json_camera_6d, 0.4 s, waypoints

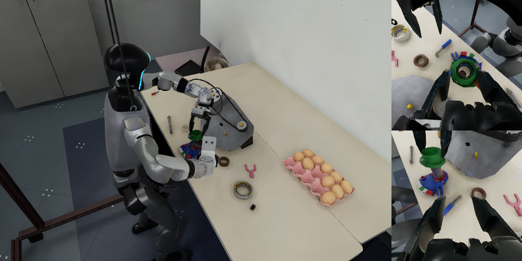R 49 101 1056, 9 -12 99, 99 9 -8, 47. L 5 8 1145, -24 97 -2, -94 -23 26, 47. Camera 863, 0 -74 -67
{"right": {"position": [0.049, 0.101, 1.056], "rotation": [0.079, -0.989, -0.129, 0.992, 0.090, -0.083], "gripper": 0.047}, "left": {"position": [0.005, 0.008, 1.145], "rotation": [-0.250, -0.083, -0.965, -0.938, -0.228, 0.262], "gripper": 0.047}}

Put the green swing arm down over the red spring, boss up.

{"right": {"position": [0.049, 0.101, 1.056], "rotation": [0.080, -0.989, -0.127, 0.992, 0.091, -0.084], "gripper": 0.048}, "left": {"position": [0.006, 0.010, 1.143], "rotation": [-0.273, -0.003, -0.962, -0.937, -0.224, 0.266], "gripper": 0.004}}
